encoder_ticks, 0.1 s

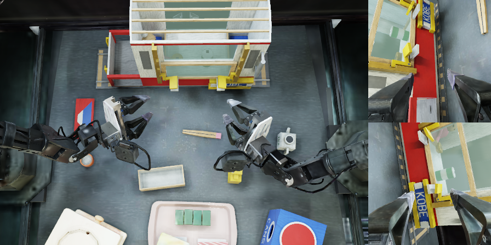R joints 13 6 51 -102 65 78, 109 -98 138, 77 59 -25, 41 -14 90, 49. L joints 3 5 64 -36 -57 76, 134 106 104, 52 -80 -29, -52 -3 -85, 49. Camera -147 20 976, 26 -1 -96, -2 -100 0
2199,2113,2624,889,2789,2934,49,2084,2103,2777,1641,1399,2912,49

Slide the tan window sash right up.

2170,2155,2677,788,2849,2933,48,2044,2165,2732,1561,1309,3027,49
